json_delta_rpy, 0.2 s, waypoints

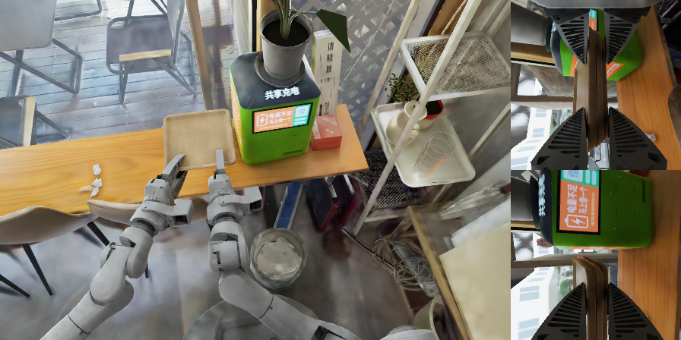R 601 12 245, 94 -3 -34, -34 1 -94, 38. L 604 122 246, 86 -39 -32, -35 0 -94, 39. Camera 47 7 1182, 47 -8 -88, -17 -99 0

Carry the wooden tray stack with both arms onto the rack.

{"right": {"position": {"x": -11.3, "y": -1.7, "z": 0.8}, "rotation": {"roll": 0.0, "pitch": -0.3, "yaw": -0.3}, "grip": 0.00}, "left": {"position": {"x": -11.9, "y": -1.3, "z": -0.1}, "rotation": {"roll": -0.2, "pitch": 0.1, "yaw": 0.1}, "grip": 0.00}}
